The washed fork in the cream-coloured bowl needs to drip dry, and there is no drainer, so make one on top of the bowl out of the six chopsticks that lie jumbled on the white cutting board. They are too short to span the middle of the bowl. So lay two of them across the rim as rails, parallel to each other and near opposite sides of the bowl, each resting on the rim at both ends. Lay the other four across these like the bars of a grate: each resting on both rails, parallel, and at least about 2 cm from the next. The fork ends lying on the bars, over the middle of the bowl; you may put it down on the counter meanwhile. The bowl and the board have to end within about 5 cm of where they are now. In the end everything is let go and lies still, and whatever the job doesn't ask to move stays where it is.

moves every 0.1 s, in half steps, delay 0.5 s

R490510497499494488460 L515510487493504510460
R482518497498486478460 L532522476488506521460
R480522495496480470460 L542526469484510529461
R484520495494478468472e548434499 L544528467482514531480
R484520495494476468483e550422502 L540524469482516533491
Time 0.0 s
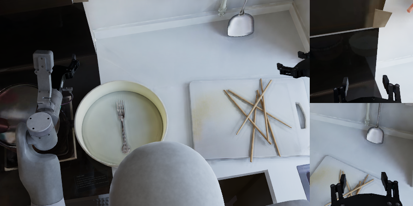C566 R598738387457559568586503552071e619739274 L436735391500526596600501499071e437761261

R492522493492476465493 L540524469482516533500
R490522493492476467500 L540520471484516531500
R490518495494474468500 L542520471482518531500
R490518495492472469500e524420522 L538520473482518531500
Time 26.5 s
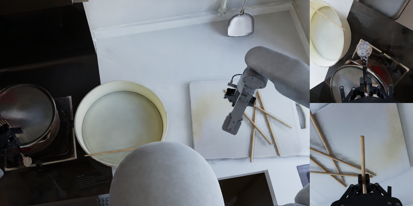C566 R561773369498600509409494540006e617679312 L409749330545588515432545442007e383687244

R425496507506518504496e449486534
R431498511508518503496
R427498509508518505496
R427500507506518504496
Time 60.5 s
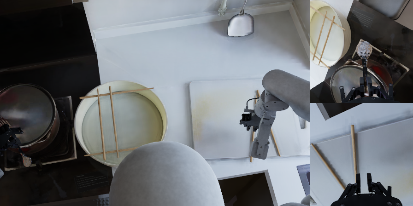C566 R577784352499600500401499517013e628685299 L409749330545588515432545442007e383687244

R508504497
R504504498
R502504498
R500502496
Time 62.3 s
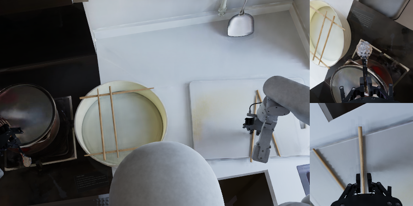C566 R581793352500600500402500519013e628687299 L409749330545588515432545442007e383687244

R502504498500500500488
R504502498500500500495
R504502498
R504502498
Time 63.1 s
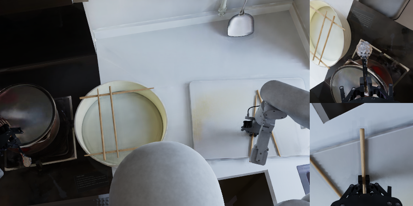C566 R581797352499600500402499519006e627689300 L409749330545588515432545442007e383687244

R495438510
R497476510
R500496502
hold
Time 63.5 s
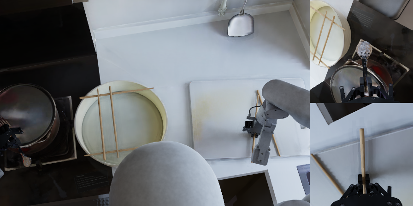C566 R582794351500600499402501519006e628689299 L409749330545588515432545442007e383687244

hold
hold
hold
hold
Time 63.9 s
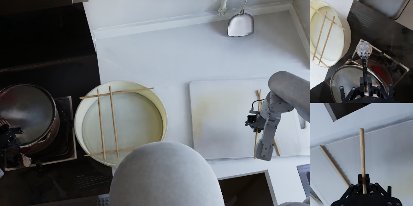C566 R581785351500600500402500519006e629687296 L409749330545588515432545442007e383687244

R476490502500498500496
R454482503500496502495
R438478504500492504495
R436478501500492502495
R432476501500492502495
R432476501500492504495
R434476503502492504495
R434476501502494502495
R432476501500494502495
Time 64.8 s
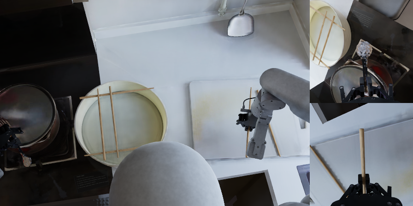C566 R571781351498600499401498516006e626686301 L409749330545588515432545442007e383687244

R432478501500492504495
R432482503502492504495e459470537
R432484501502492502495e455468539
R434486503502492500495
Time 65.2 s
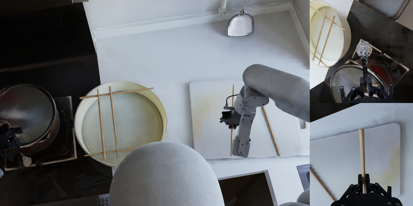C566 R559776352496600499401496512006e622683307 L409749330545588515432545442007e383687244

R432490503500494502495
R430494501500494504495
R430496499500492504495
R428500499500492504495
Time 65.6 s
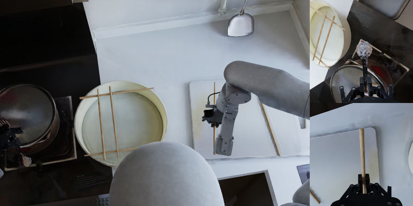C566 R543772351493600499400493506006e614679315 L409749330545588515432545442007e383687244

R428502501500494504495e444488532
R428502499500494504495e442488530
R432502501502492502495
R430502499502492502495
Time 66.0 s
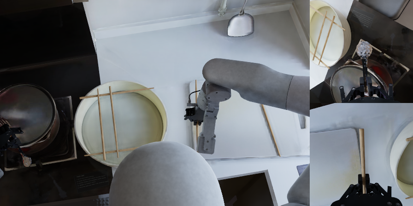C566 R530770352491600499400491501006e604677322 L409749330545588515432545442007e383687244

R428502497500494502495
R428502497500494504495
R428502499500494504495
R428504497500494504495
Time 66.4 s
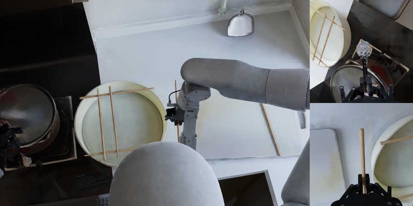C566 R515770352488599499401488496006e594675328 L409749330545588515432545442007e383687244

R428506497500492504495
R430514497500492502495
R430520497500494502495
R438528496500496502495
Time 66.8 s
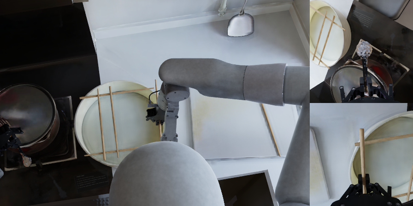C566 R501770352486599498401486492006e583676332 L409749330545588515432545442007e383687244

R448530496500496502495
R470522496
R490518495
R498518500
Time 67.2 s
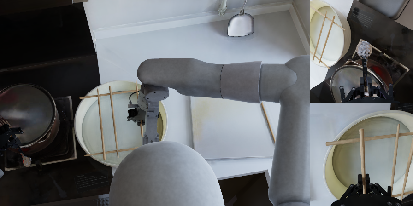C566 R487772352484599498402484488006e572679335 L409749330545588515432545442007e383687244

R500516500
R500512498
R502508500500500500514
R502506500500500500507
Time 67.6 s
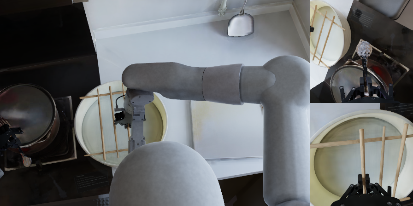C566 R480776352483598498403482486006e565682336 L409749330545588515432545442007e383687244

R502504500
hold
hold
hold
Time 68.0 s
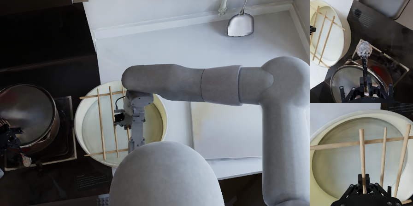C566 R480778352482598498403482485007e565683336 L409749330545588515432545442007e383687244

R502494500
R502484500
R506464500
R506448502
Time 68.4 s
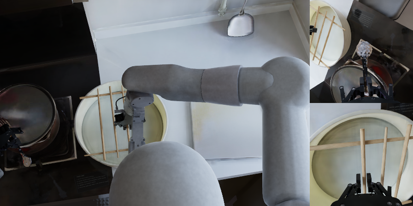C566 R480778352482598498403482485013e565683336 L409749330545588515432545442007e383687244

R504464504
R500486502
hold
hold
hold
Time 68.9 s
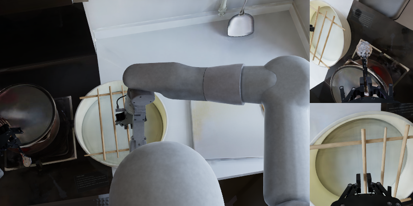C566 R482774352483599497403483486013e566681335 L409749330545588515432545442007e383687244

hold
hold
R524498502
R550498502
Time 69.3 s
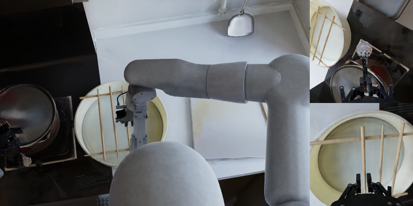C566 R482771352483598498403483486013e568679335 L409749330545588515432545442007e383687244

R568498507500500498500
R572500505500500496500
R574500505
R576500505
R574498505502500498500
R574498505502500496500
R574500503
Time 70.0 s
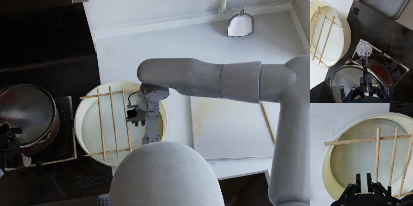C566 R493770352484599498403483485013e577678334 L409749330545588515432545442007e383687244

R574502505
R574504503500502498500
R574506503
R574508503500500496500
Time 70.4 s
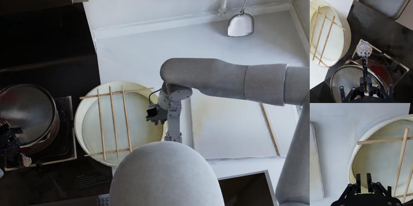C566 R508770353485599499402485484013e589676330 L409749330545588515432545442007e383687244

R572510503
R572512503
R572512503500500498500
R572514501
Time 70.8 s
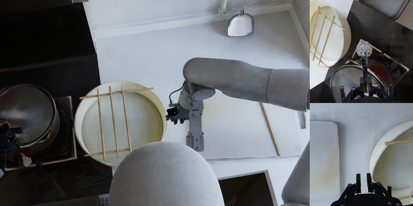C566 R521771353486599499402486484013e599676326 L409749330545588515432545442007e383687244

R570516501498502498500e545524465
R572518501e543526465
R570518501500502498500
R572518501
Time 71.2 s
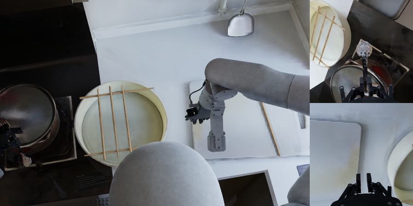C566 R537773354489599499402489483013e610678319 L409749330545588515432545442007e383687244

R570518499498500498500
R572518499
R572518501500500496500
R572518501
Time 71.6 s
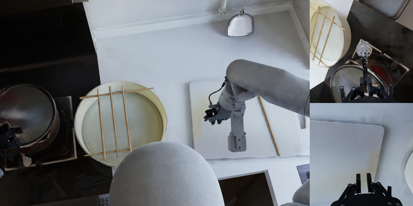C566 R550775355490600499402490483013e617681312 L409749330545588515432545442007e383687244

R570518499e525524464
R572520499498502496500e523524466
R572520499498502494500
R542512499
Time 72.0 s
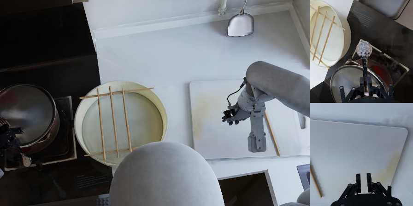C566 R564778355492600500402492482013e623684305 L409749330545588515432545442007e383687244

R536510499
R540510501500498498500
R546512499500500496500
R524506500
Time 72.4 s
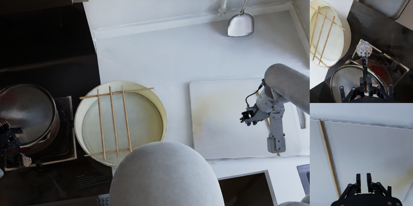C566 R580782356495600500402496482013e628687298 L409749330545588515432545442007e383687244

R520506499
R522506502500500498500
R524506500
R518504499
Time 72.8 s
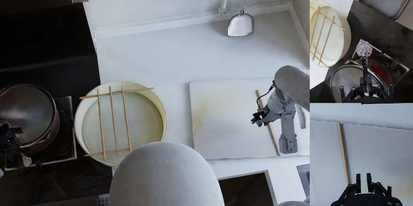C566 R588784356497600500402497481013e630688295 L409749330545588515432545442007e383687244

R516504499500500498500
R514504499
R512504499
R512504501
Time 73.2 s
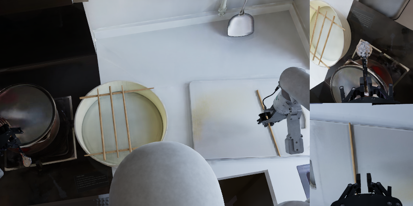C566 R591785356498600500402498481012e631689294 L409749330545588515432545442007e383687244

R512502501e500490500
R508502499e498488502
R506498504
R502498504
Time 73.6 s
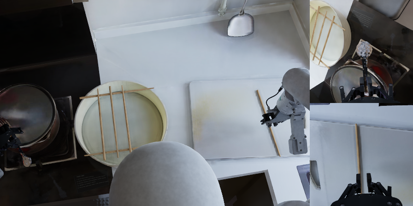C566 R594785356499600501402499481012e631689293 L409749330545588515432545442007e383687244

hold
hold
hold
hold
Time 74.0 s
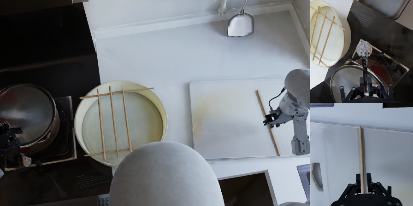C566 R596786356499600500402499481012e631688292 L409749330545588515432545442007e383687244

hold
R497518508
R497536518
R497544510
R500546502
R500538496
R500530494
R500518496
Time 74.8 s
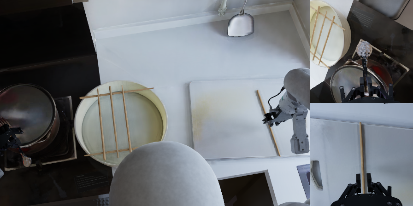C566 R596789359499600501402499482012e630688294 L409749330545588515432545442007e383687244

R500510496
R500506498500500498488
R500504498500500498488
R500502496498500500495
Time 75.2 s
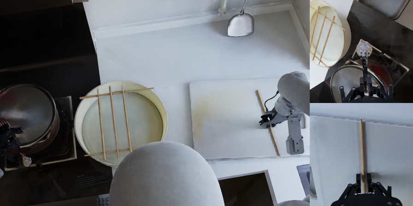C566 R595795359499600501402499481012e628689298 L409749330545588515432545442007e383687244

R500502496
R498502496
R500488496
R500476496
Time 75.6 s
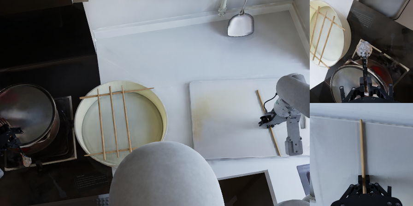C566 R596797359500600501402500481005e628689299 L409749330545588515432545442007e383687244

R500442502
R500414506
R499438514
R499474514
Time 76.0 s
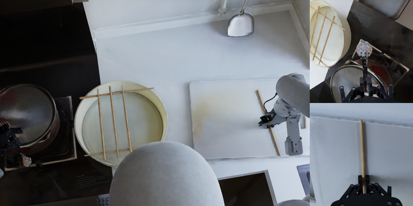C566 R596796358500600500402500481005e628689298 L409749330545588515432545442007e383687244

R500494504
R500496502
R500496502
R500496502
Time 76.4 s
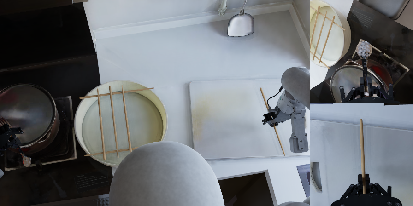C566 R596786358500600499402500481006e630688295 L409749330545588515432545442007e383687244

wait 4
R476492500
R450484500
R436478501502498502496
R434476499500498504496
R434476499
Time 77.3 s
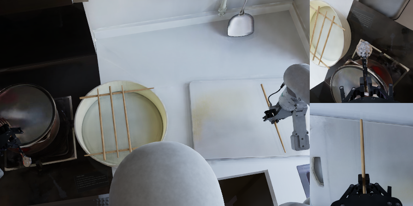C566 R596784359500600500402500482006e630687295 L409749330545588515432545442007e383687244

R434476499500500502496
R432478499
R432478499500500502496
R432478499
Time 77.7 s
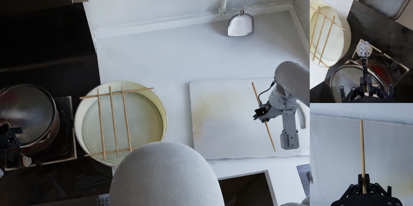C566 R586781358498600500402498482006e628685298 L409749330545588515432545442007e383687244

R432480499502500502496
R430482501502498504496
R430484499
R428488499500500502496
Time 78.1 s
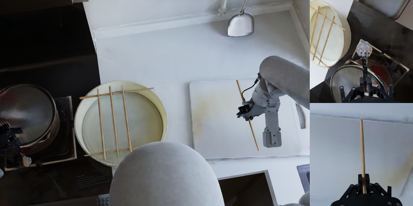C566 R570775358495600499402495483006e624681304 L409749330545588515432545442007e383687244

R426490499
R428494499500500502496e463500535
R428498499500500504496e463504535
R428504497
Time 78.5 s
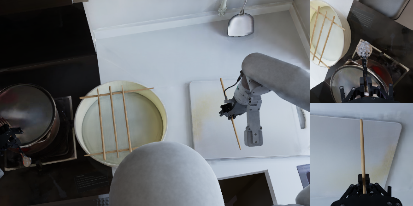C566 R556772357493600499402493483006e618678310 L409749330545588515432545442007e383687244

R428504497500500504496
R426502499
R426502499498500502496
R426502497500500502496
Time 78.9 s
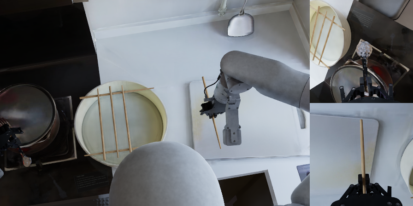C566 R541770357491600499402491484006e611677318 L409749330545588515432545442007e383687244

R426504497500500504496
R426504497
R426502499
R426504497500500504496
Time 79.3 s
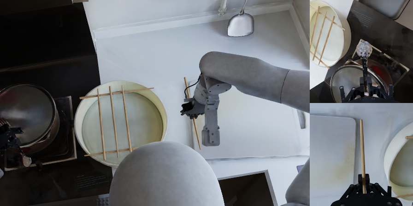C566 R528770357488599499402488485006e603677323 L409749330545588515432545442007e383687244

R424504497
R428512495
R428520495500500504496
R436530495
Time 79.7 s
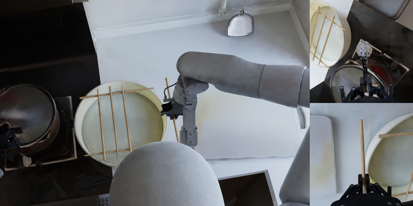C566 R511770357486599498402486485006e591677329 L409749330545588515432545442007e383687244

R448532496
R468522498
R488518499
R498518502
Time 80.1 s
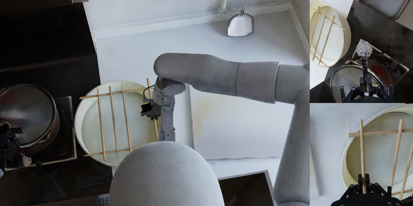C566 R499771356484599499402484486006e581678333 L409749330545588515432545442007e383687244

R500516500
R500512500
R500508500500500500514
R502506500500500500508
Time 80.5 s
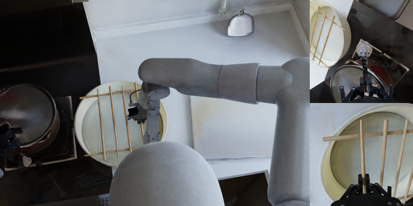C566 R490776356483598498403483486006e573682335 L409749330545588515432545442007e383687244

R502504502500500498505
R502504502
R502504500
hold
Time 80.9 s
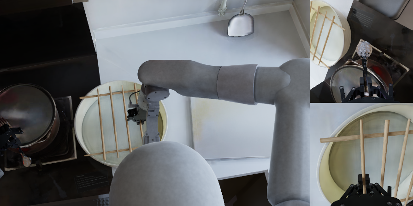C566 R490777356482598498403482486006e573683335 L409749330545588515432545442007e383687244

R502494500
R504484500
R506464502
R506450502
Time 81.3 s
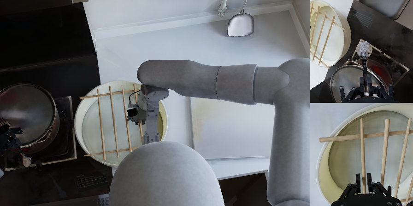C566 R490778356483598498403483486013e573683335 L409749330545588515432545442007e383687244

R502464504
R500484504
R500496500
hold
